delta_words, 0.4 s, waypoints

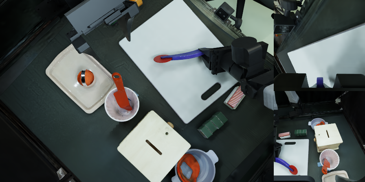R -52 457 157, 46 64 -62, -80 0 -60, 73. L 212 718 228, -21 75 63, 10 66 -75, 11. Camera 757, 0 99 14, 100 0 0

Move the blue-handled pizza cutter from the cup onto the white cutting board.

R tipaway 0 L right 1 down 6 away 1 cw 1 tipright 1 close 11
